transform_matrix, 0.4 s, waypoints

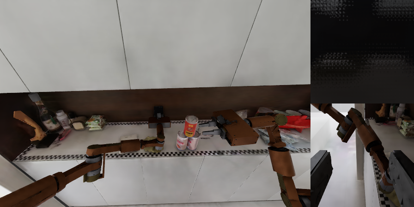R 438 -194 292, 2 98 -17, 100 -2 0, 34. L 808 -13 78, 98 2 -20, 2 -100 0, 76. Base. Camera 114 4 618, 86 1 -52, 0 -100 -2
right matrix: 0.003 1.000 0.020 0.438 0.172 -0.020 0.985 -0.194 0.985 0.001 -0.172 0.292; gripper: 0.034
left matrix: 0.199 0.019 0.980 0.808 0.007 -1.000 0.018 -0.013 0.980 0.004 -0.199 0.078; gripper: 0.076
base: 0.000 0.000 0.000

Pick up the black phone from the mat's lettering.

right matrix: 0.002 1.000 0.020 0.438 0.171 -0.020 0.985 -0.195 0.985 0.002 -0.171 0.292
left matrix: 0.202 0.018 0.979 0.806 0.007 -1.000 0.017 -0.013 0.979 0.003 -0.203 0.079; gripper: 0.070
base: 0.000 0.000 -0.001
